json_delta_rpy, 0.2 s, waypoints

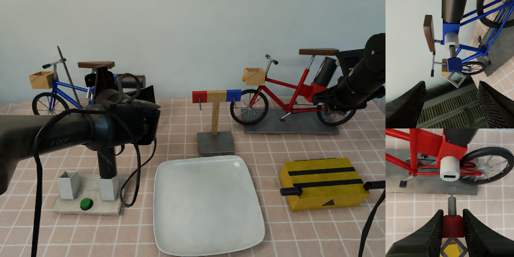R 468 -318 137, 40 -8 -91, 2 -100 9, 24. L 458 237 198, 74 60 -29, -35 -3 -94, 64. Camera 15 16 541, 70 1 -72, 0 -100 -2

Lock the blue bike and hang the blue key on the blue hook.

{"right": {"position": {"x": 0.0, "y": 0.0, "z": -0.1}, "grip": 0.00}, "left": {"position": {"x": 11.6, "y": 5.3, "z": -6.1}, "rotation": {"roll": -0.1, "pitch": 0.1, "yaw": 0.1}, "grip": 0.66}}
